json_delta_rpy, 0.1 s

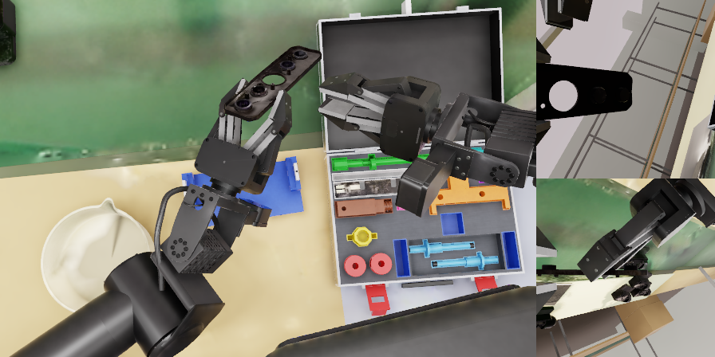R 363 -72 311, 56 75 -36, 62 -10 78, 23. L 388 12 298, 82 -57 9, 56 75 -35, 50. Camera 190 50 904, 15 -3 -99, -22 -98 0

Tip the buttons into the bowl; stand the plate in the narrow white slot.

{"right": {"position": {"x": -0.4, "y": 0.3, "z": -0.1}, "grip": 0.20}, "left": {"grip": 0.07}}
